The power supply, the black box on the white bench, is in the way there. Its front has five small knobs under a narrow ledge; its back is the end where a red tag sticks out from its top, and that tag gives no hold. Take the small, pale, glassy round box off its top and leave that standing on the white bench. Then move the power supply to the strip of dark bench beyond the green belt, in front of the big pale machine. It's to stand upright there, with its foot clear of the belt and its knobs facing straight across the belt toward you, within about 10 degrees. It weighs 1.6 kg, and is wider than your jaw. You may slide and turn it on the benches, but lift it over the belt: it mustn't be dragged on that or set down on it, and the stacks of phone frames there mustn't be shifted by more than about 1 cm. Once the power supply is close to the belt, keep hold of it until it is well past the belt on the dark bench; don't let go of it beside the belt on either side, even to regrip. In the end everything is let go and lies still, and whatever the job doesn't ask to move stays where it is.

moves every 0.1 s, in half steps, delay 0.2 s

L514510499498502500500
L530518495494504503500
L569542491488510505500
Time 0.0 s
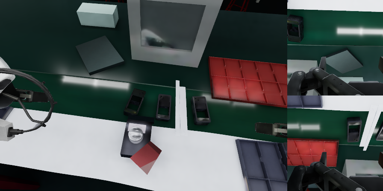C557 R597616296507588546401501512088e563570150 L416613321507587549401501512088e410572170

L605562488482516506500
L635580485477520506500
L649588483473520507500
L653592483471522507500
L653592485471522507500
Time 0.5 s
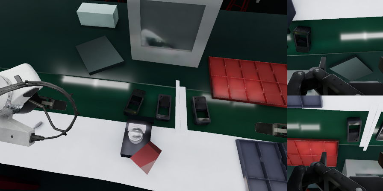C557 R597616296507588546401501512088e563570150 L430621319506591542402498520088e408569173

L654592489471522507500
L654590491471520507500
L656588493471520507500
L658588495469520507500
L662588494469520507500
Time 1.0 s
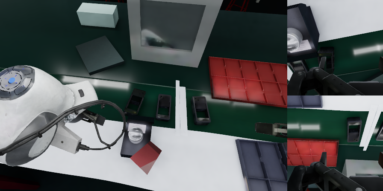C557 R597616296507588546401501512088e563570150 L459641313505597524407496536088e408557191

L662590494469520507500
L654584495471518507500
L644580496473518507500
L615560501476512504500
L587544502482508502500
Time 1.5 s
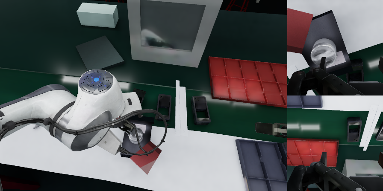C557 R597616296507588546401501512088e563570150 L484657310501600508413497550088e417546214

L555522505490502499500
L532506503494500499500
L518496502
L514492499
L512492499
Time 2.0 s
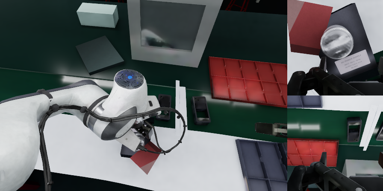C557 R597616296507588546401501512088e563570150 L493663311499600500415499553088e425544228

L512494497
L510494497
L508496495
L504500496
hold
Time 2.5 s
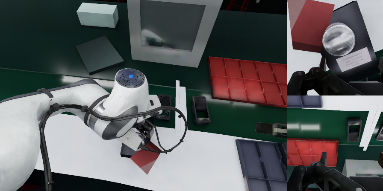C557 R597616296507588546401501512088e563570150 L495662311500600501415500553088e425544228

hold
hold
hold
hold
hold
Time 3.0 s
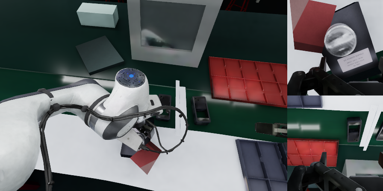C557 R597616296507588546401501512088e563570150 L495662310500600500415500553088e425544228

L501502492
L502504482
L503504470
L502506458
L498516456
L494524456
L489536471
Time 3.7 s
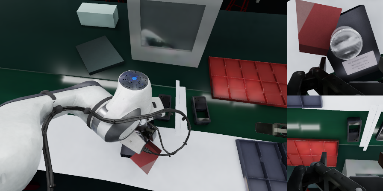C557 R597616296507588546401501512088e563570150 L497663307500600498415501553088e425544228

L488546483506500497500
L489550493508500497500
L492552499506500497500
L494544501
L496536502
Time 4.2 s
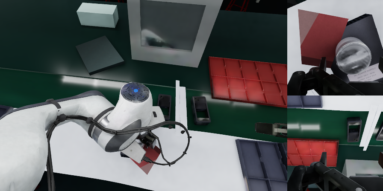C557 R597616296507588546401501512088e563570150 L496670302499600498415500552088e426544229

L496522504506500497460
L496514504506500499460
L494508505506500499460
L494504505506502499460
L492504505506502499465
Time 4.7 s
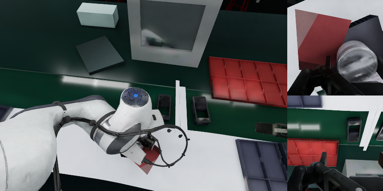C557 R597616296507588546401501512088e563570150 L497674302499600497415501552068e427544232

L492504505506502499465
L492504505506502499465
L490504505506502499490
L490506503
L488504501
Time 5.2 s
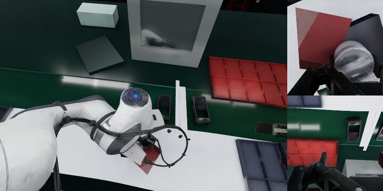C557 R597616296507588546401501512088e563570150 L497674302500600498415501552062e427544231

L488504501
L488484501
L488464501
L488444499
L488426499
L486430499
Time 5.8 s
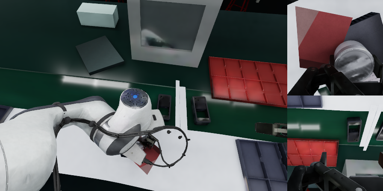C557 R597616296507588546401501512088e563570150 L497673302501600499415501552062e427544231

L488444497
L488460497
L490474497
L489478495
L489480495
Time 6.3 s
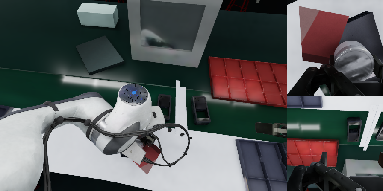C557 R597616296507588546401501512088e563570150 L497667303501600501415500552062e425544226

L492480499
L494482501
L496488500
L500494500
hold
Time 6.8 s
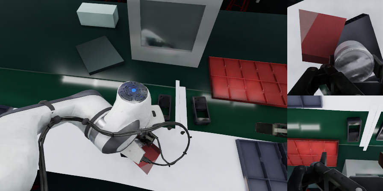C557 R597616296507588546401501512088e563570150 L496664302500600500415500552062e424544225

L504504498
L504504498
L504504498
L504504498
L504504498
L504504498
L502504498
L502504500
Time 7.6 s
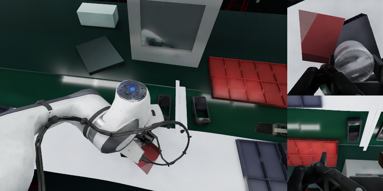C557 R597616296507588546401501512088e563570150 L496664302500600500415500553062e423544224

L476504504500506500490
L449504511500512500490
L399502520500522500490
L356496528500530500490
L326488531504536500490
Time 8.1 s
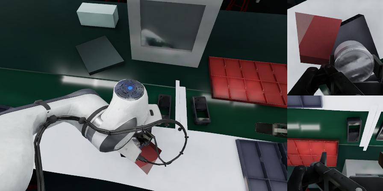C557 R597616296507588546401501512088e563570150 L491665304500600498418501557062e421544223

L312482530506538499490
L308480529508540501490
L308482527508542503490
L310484527509542505490
L312486528509542505490
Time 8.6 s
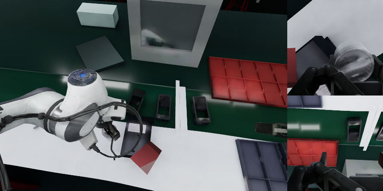C557 R597616296507588546401501512088e563570150 L461664311503600496434504575062e414545217

L314492530509542505490
L318496530507542505490
L342532524507542505490
L365566519505542508490
L413606515507536507490
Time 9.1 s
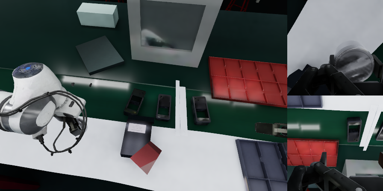C557 R597616296507588546401501512088e563570150 L431664316503600498454504589062e409547212

L449638513505532508490
L473658511503528510490
L483666512499526510490
L489648511499520510490
L491630513499512508490
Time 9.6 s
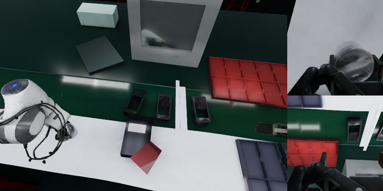C557 R597616296507588546401501512088e563570150 L418682317504600501473501596062e409545223

L493602513501506508490
L493582515501504506490
L493560515
L494546517
L496534517
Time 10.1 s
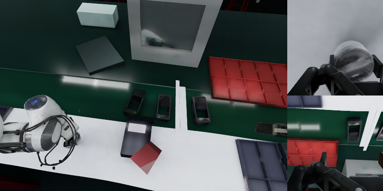C557 R597616296507588546401501512088e563570150 L417703317502600499479502598062e418546249

L497528514
L499520514
L499514512
L497510512
L497508512
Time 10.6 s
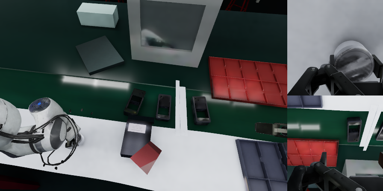C557 R597616296507588546401501512088e563570150 L417707317501600498480502598062e421548256

L497508510
L497508510
L497508508
L496506504
L496504502
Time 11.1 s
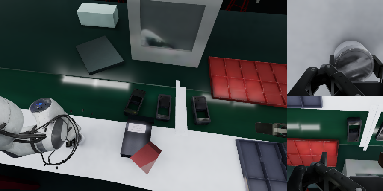C557 R597616296507588546401501512088e563570150 L417708318501600499480501598062e422548257

hold
hold
R484516506496506504500 L498500500500498500524
R467534511493512511500 L500500500500500500524
R434570523484528524492 L502480500500500500524
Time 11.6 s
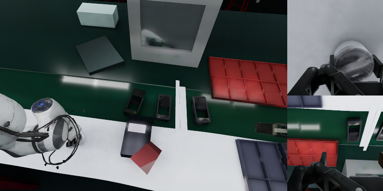C557 R597617296507588546401501512088e563570150 L417708319500600500480500598062e423549258

R405600533477542534492 L502460500500500500520
R388620543474550541487 L518426504497504494500
R382630552472554541494 L541392506494508484493
R385632555470556541489 L593388507495516472482
R385632555470558541494 L635396507499522466482
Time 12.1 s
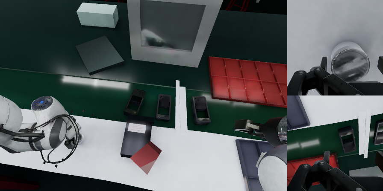C557 R582633299499594535408486536074e562562160 L416705321500600498482502598086e421548255

R385630553468562541489 L668426496500526462479
R383628554468564541494 L684452488500528460490
R379624554468566539489 L685472484498528462487
R375622554468566539494 L679480484498528464500
R371620555467568537492 L672484487498526464500
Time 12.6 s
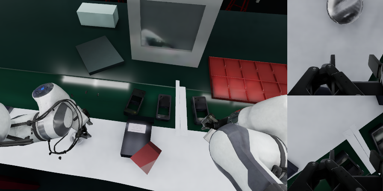C557 R562657306485597520434475571063e565549183 L444692323521598498497502600058e419545245

R369620553467568535500 L664492490499526466500
R364616549467570533500 L630498493499520474500
R358612546465570532500 L600500496498516482500
R357598538465570530500 L560502496497510490500
R358584532463570530500 L532498497497506492500
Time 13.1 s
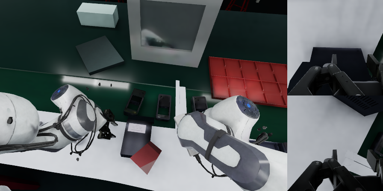C557 R541676311471595511471480594055e566544210 L470690322538592497510499600055e424546247

R384560525470558525500 L518496496497504494500
R412542521478546518500 L512494495495502494500
R448522519487528511500 L511492493495502494500
R471508515495518507500 L511494493495502494500
R483498512498510504500 L508494495
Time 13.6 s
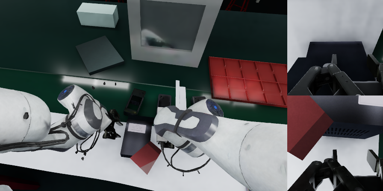C557 R520691314459591504509499600055e563548232 L475691322540591496513499599055e428546249

R487496509500508502500 L504496498
R489496509500506502500
R489496507
R491496507
R492498503
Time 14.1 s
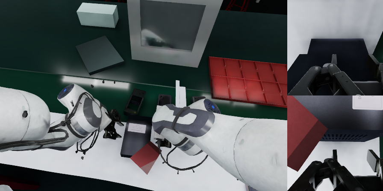C557 R519691315458591505512500599055e562548234 L476691322542591494513500599055e428546249

R494500503
hold
hold
hold
hold
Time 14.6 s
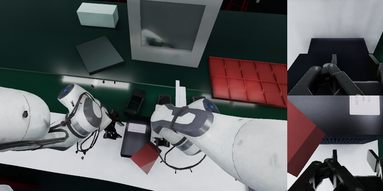C557 R517690316458591506513500599055e562548234 L476691321542591494514500599055e428546249

R484502504 L512500499501500510500
R467502507 L526500497504500518500
R455502508 L536500496505500528500
R450502507 L542500498505500534500
R470504503500496500500 L536500495505494526500
R486502499498490500500 L531502489504488516500
R498498496498474500500 L543500470503474510500
R512496495498460500500 L558500452503464510500
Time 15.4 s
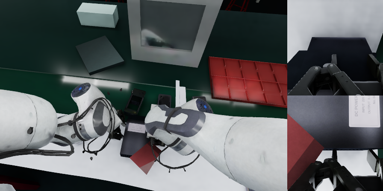C557 R513691316458591506514500599055e561549236 L479691321530595495513501599055e429546248

R521496492498446502500 L572498437501456510500
R527496489496440504500 L581492426501452508500
R527496489496438504500 L585484425502450504500
R525496488496438504500 L587480427504448500500
R521494488494436503500 L588474431506446497500
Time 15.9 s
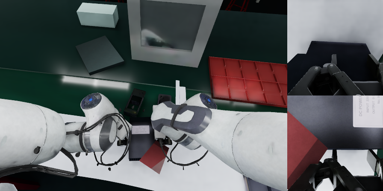C557 R520691317459591497490498599055e563549238 L485694313522597501485502599055e432546246

R519496484494436503500 L590470435506446495500
R519494484494436503500 L593466443507446493500
R520496482492436503500 L595464448509446491500
R522498478492438503500 L596462458509446491500
R524498476490438503500 L597462464509446491500
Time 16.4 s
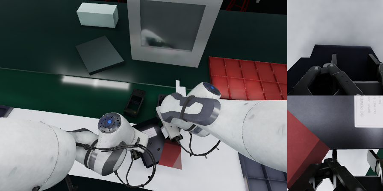C557 R526691318463592485456497590055e565551241 L496696300517598507453501588055e434546244

R526498473490438501500 L600462470511444489500
R532498473492438501500 L604464476511444489500
R535500470492436501500 L609468479511442489500
R539500468492436499500 L613472481509442491500
R543500466490436499500 L615478483507442491500
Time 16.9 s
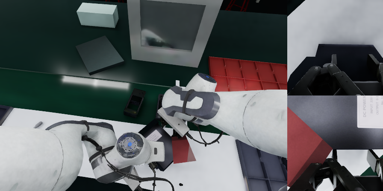C557 R530691318469592474431497573055e566552245 L506694292514598514430499571055e436546243

R547500463490436499500 L619484484507444491500
R548500461490438499500 L621490486507446493500
R552500459488438497500 L619494488507446493500
R552498455488440497500 L618496493505448493500
R554498455488440497500 L614496495508450495500
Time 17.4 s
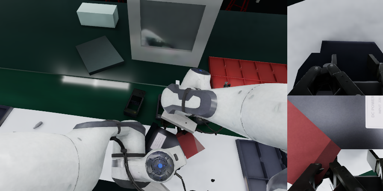C557 R534691318480592467410497545055e566554248 L521691285508597522409498541055e440548243

R548498455490450497500 L595498503506460495500
R542498458489460495500 L579498508506468495500
R545498488489482495500 L545500492506490495500
R552496515487500495500 L515498472506508497500
R550496515489504495500 L503498474506512497500
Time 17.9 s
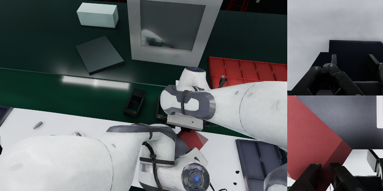C557 R539691316490592463402497519055e567555250 L536691281503597524401499516055e449551245

R546498514492502497500 L500496476506510497500
R536498502492500497500 L500496482504508498500
R529496493494498497500 L501494490504506496500
R527492489493496495500 L501492492504504496500
R527490489493496495500 L501492492504504496500
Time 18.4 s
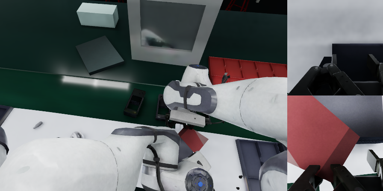C557 R542692319489591461403497522055e567556252 L536692279503597524402498519055e450551245

R525490493496496496500 L501492492504504496500
R520494496 L499492494
R514496499 L496492498
R506498497 L496494502
L496494504
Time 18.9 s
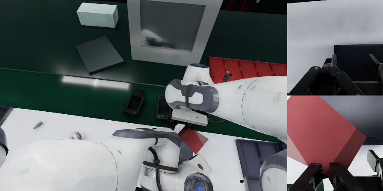C557 R545691318490590458402499522055e568556253 L537692278505597525402499521055e450551244

hold
hold
hold
L502504498
hold
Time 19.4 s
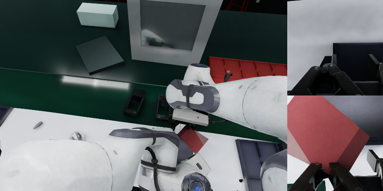C557 R545691318491590458402500521055e568556253 L536690278506596526402500521055e448550243

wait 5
L501478492
L499452486
L491400475
L481354468
L440330484
L401326500498502504500
L356358528494502505500
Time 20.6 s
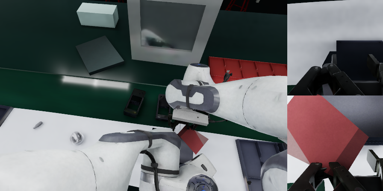C557 R545690318491591459402500520055e568556252 L537677275506596526402501520055e439548237

L326392547490502503500
L311420563488502501500
L310434567486502501500
R487500507 L315438562484502500500
R472498517 L323438558484502500500
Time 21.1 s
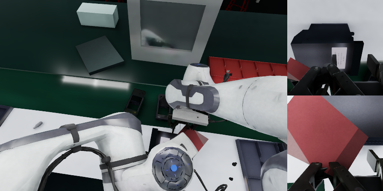C557 R545690318491591459402500520055e568556253 L510656287503597525402498520055e412545222

R438498546500494500500 L329436555484504498500
R411498575502490500500 L333434555484504498500
R390486583515484487512 L333434555484506498500
R381480582529482471512 L333434559486506497500
R387470553523482450517 L333434563488506497500
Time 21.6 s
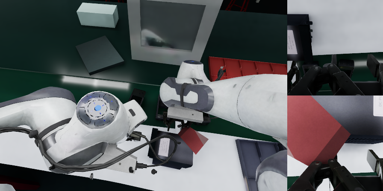C557 R536687324494592462401499514056e564557253 L477645302501598518402498518055e393551211

R392458529514484436506 L336430566488506499500
R412460509501492428509 L336428568488506499500
R432470505494500422500 L338426572488506499500
R452490507496506418500 L338426574488508501500
R463508510498508416500 L339428576488508501500
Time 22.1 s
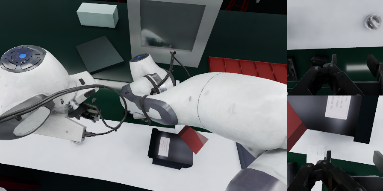C557 R518676324534589471407536501076e551561254 L445635316502599513402499518055e386556203

R467522507504508415500 L350434573488508501500
R466526501508504415500 L364442572486506503500
R465532493512500416500 L399458560486506505500
R466534485514496416500 L428470549486506505500
R470544479512490416500 L463482534488506505500
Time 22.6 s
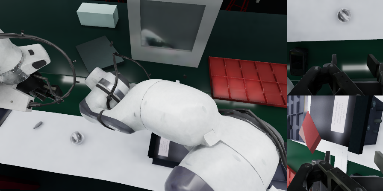C557 R513674319575560472438578501076e532577260 L417623327504599510402502518055e386556203

R473552472510486417500 L484490520490508505500
R477560472505484423500 L495494511492508505500
R481564472503484427500 L499494506492508503500
R486556481503488445500 L498492504492508501500
R489546489502492460500 L498492504492508501500
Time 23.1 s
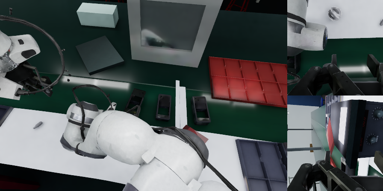C557 R510678312596521482478598499076e514596260 L412622331502600508402500517055e388554207

R494532501504496478500 L501494506494506501500
R497518508503500490500 L505496506
R499512512 L508500503
R499510512 L510500499
R499512510 L510500497
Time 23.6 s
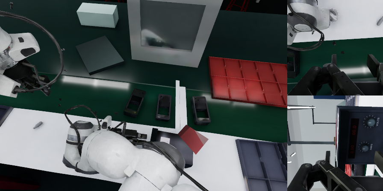C557 R508683308599501487499600499076e506612258 L411621332499600506402498521055e390553209

R501516508 L506500497
R503516506 L502500496
R503516506
R502512504
R500506504
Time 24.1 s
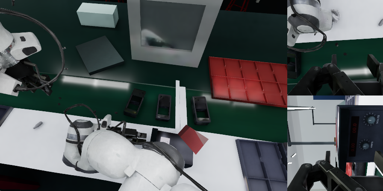C557 R508683309599500487500600500076e506613258 L412622332501600505402500521055e390552210

hold
R498496500
R500494500
R500496498
R502496498
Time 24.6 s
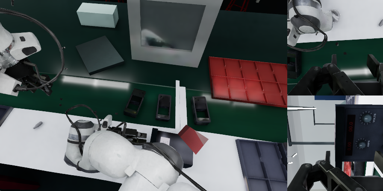C557 R508685310599500487500600500076e506616258 L412622332501600505402500521055e390552210

R502498498
R502498498
R502498498
R502498498
R502498498
R502498498
R502498498 L502502498
R502498498 L502504498
